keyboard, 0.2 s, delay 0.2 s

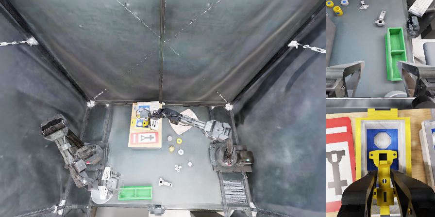R -76 983 372, -52 85 3, 5 -1 100, 18. L -220 955 -6, 61 80 0, -1 1 -100, 62. Camera 1135, 2 90 44, 100 -3 0

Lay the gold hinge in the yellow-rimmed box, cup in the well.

R> a1 f3 x18
